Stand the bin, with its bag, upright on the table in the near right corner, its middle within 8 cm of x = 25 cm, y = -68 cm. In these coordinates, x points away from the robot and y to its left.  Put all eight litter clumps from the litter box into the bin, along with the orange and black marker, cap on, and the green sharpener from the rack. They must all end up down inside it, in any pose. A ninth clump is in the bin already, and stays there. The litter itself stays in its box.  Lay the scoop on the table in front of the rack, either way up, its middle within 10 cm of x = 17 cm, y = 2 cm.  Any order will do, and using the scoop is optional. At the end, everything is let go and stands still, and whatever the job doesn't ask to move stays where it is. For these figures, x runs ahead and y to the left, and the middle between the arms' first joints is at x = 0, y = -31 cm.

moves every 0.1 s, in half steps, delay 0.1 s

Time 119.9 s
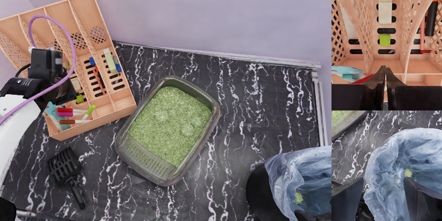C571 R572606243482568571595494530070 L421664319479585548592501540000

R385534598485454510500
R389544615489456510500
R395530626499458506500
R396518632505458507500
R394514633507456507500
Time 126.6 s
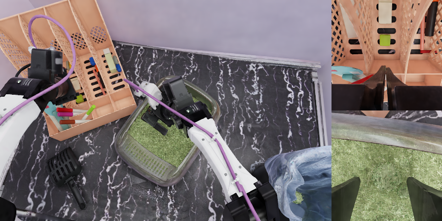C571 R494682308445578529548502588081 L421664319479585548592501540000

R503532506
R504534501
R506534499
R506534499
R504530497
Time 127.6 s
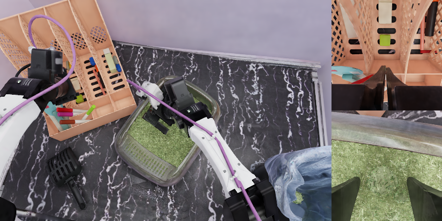C571 R495685309444578529548502588081 L421664319479585548592501540000

R499506496
R499506496
R499506496
R500506498
R502506498
R502504498
R502504498
R502504498
R502504498
R502504498
R502504498
R502504500
R502504498
R502504498500500498460
R502502498500500498460
R506504501501502496460
R510506503501504494460
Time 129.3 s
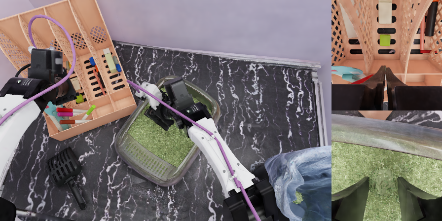C571 R494685308442577527546503589048 L421664319479585548592501540000

R508504503501504494460
R508504503501504494460
R508504503501504496490
R510504503
R508502503
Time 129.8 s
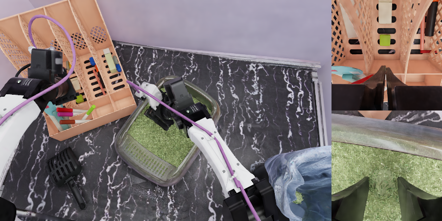C571 R494685309442577528546503589048 L421664319479585548592501540000

R506504501
R506502501
R506502501
R506502501
R506502501
R506504501
R506502501
R506502501
R506502501
R506502501
R506474501
R506446501
R506400501502506498490
R504356501504510501490
R494308501512518512490
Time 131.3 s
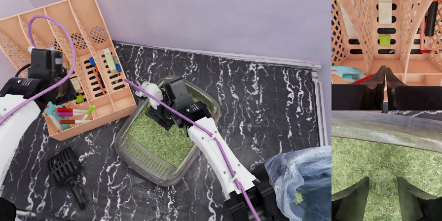C571 R497679309450581530551500586048 L421664319479585548592501540000

R492276499519528521490
R520268469518540524490
R545250449522548525490
R573264421520552523490
R592290412517554522490
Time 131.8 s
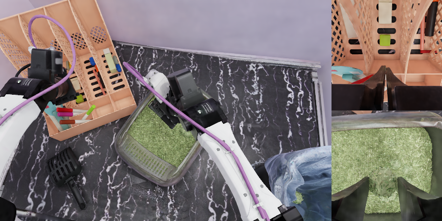C571 R507652300459580545570496571048 L421664319479585548592501540000

R602326408515556520490
R612352409511558519490
R616366406507558517490
R615366400507556517490
R614366397507556517490
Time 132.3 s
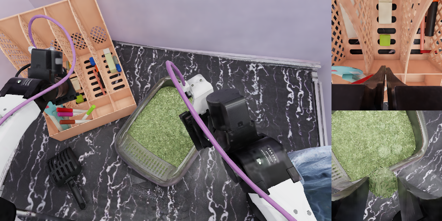C571 R528634284475578557588495547048 L421664319479585548592501540000

R617372388507556517490
R621382383506556515490
R624394379504556514490
R626408377504556514490
R625418375506554513490
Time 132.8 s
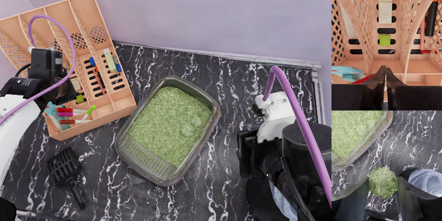C571 R554617265496578563599495513048 L421664319479585548592501540000

R625422375510552513490
R625426373514550510490
R618434378514546510490
R609442385515542508490
R581450405515530508490
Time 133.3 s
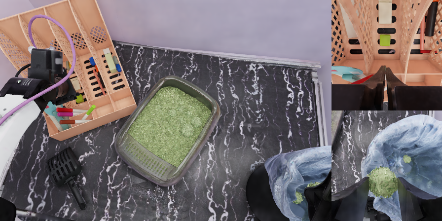C571 R584609242522578559596495472048 L421664319479585548592501540000

R558452425517518508490
R525454450519504507490
R508454469521496505490
R486454488523488503490
R476454499522486501490
